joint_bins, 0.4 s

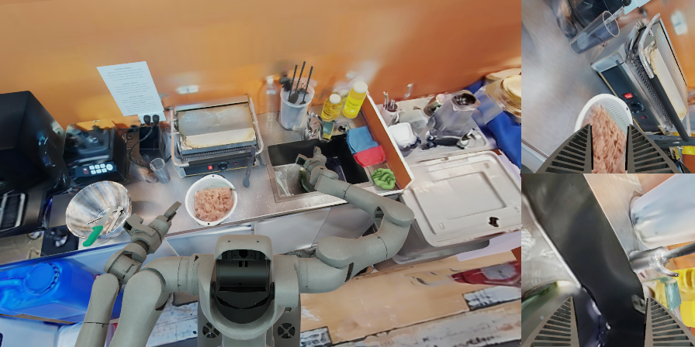R joints 11 -67 -86 -116 32 -53 -11, 662 -296 223, 75 -5 -66, 60 -37 71, 86. L joints 133 15 -57 -163 -129 24 27, 305 286 372, 79 -21 -57, 43 -48 77, 42. Camera -161 -30 1450, 51 -1 -86, 1 -100 2

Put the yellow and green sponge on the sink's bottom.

132 137 112 160 93 151 137 187 127 128 128 128 128 129 129 93
